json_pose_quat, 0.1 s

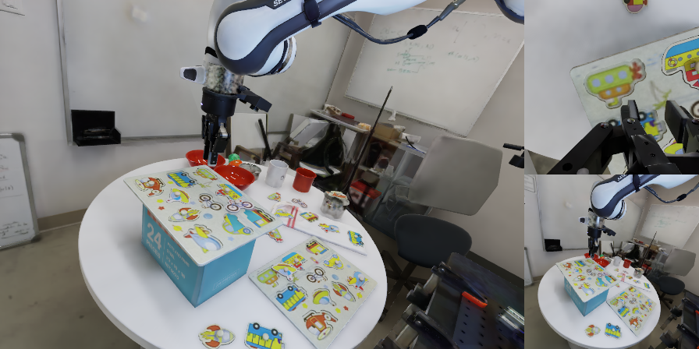R 707 139 231, 0 -1 -100, -96 29 0, 31. Camera 254 499 485, 56 -72 -42, -69 -68 24
{"arm": {"position": [0.707, 0.139, 0.231], "rotation": [0.003, 0.595, -0.803, 0.004], "gripper": 0.031}}

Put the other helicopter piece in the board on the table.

{"arm": {"position": [0.685, 0.105, 0.237], "rotation": [0.000, 0.603, -0.797, -0.002], "gripper": 0.030}}
